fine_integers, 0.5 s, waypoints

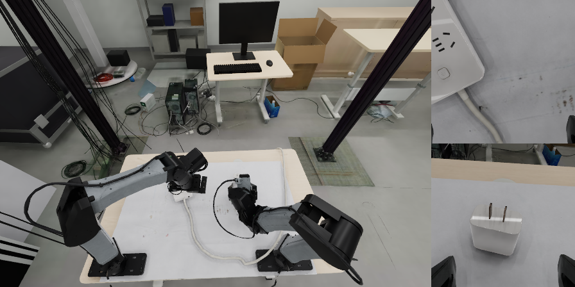R 287 -180 60, 90 -4 -44, -1 -100 9, 76. L 247 39 123, 21 -10 -97, -13 -99 7, 98. Camera -104 -65 803, 66 0 -75, -2 -100 -1
28687,-18049,5974,25978,653,16219,7551,24718,3855,12302,30331,-1847,3355,9771

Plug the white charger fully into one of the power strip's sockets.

28917,-15739,6125,23909,-2003,18382,7626,30666,8588,10629,31121,2219,3345,9820
